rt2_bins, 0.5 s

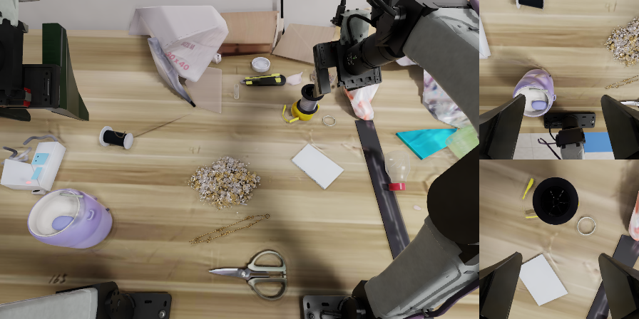R 476 -228 160, 56 16 -81, 26 -97 -1, 87. L 273 274 301, 46 -3 -89, 0 -100 3, 87. Camera 56 -3 554, 48 0 -88, 1 -100 0

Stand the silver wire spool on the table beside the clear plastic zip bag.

0 129 128 126 128 128 127 0 128 128 128 128 128 128 0
